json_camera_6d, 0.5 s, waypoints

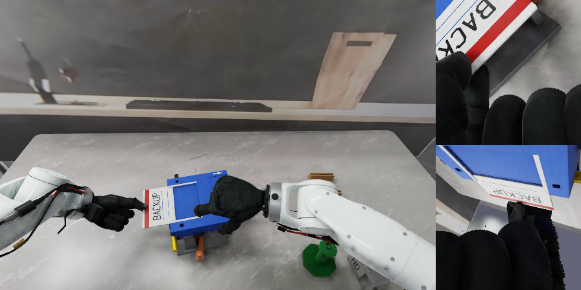R -12 178 570, -48 77 42, 81 58 -14, 46, tips -9 -120 189, 6 -175 197, 2 -129 114, 45 -151 89, 21 -128 75. L -198 168 659, 97 -16 16, 1 72 69, 0, tips -10 157 195, -14 155 184, -16 130 115, -2 131 104, 11 127 98. Camera 711, 1 -72 -70
{"right": {"position": [-0.012, 0.178, 0.570], "rotation": [0.353, -0.275, 0.894, 0.805, 0.576, -0.141], "gripper": 0.046, "thumb": [-0.009, -0.120, 0.189], "index": [0.006, -0.175, 0.197], "middle": [0.002, -0.129, 0.114], "ring": [0.045, -0.151, 0.089], "little": [0.021, -0.128, 0.075]}, "left": {"position": [-0.198, 0.168, 0.659], "rotation": [0.224, 0.676, -0.702, 0.006, 0.720, 0.694], "gripper": 0.000, "thumb": [-0.010, 0.157, 0.195], "index": [-0.014, 0.155, 0.184], "middle": [-0.016, 0.130, 0.115], "ring": [-0.002, 0.131, 0.104], "little": [0.011, 0.127, 0.098]}}

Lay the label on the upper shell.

{"right": {"position": [-0.012, 0.178, 0.570], "rotation": [0.354, -0.275, 0.894, 0.805, 0.576, -0.142], "gripper": 0.049, "thumb": [-0.008, -0.121, 0.189], "index": [0.006, -0.174, 0.196], "middle": [0.002, -0.129, 0.114], "ring": [0.045, -0.151, 0.089], "little": [0.021, -0.128, 0.075]}, "left": {"position": [-0.184, 0.166, 0.661], "rotation": [0.223, 0.675, -0.703, 0.009, 0.720, 0.694], "gripper": 0.000, "thumb": [-0.011, 0.157, 0.196], "index": [-0.014, 0.155, 0.185], "middle": [-0.016, 0.130, 0.115], "ring": [-0.002, 0.131, 0.104], "little": [0.011, 0.127, 0.097]}}
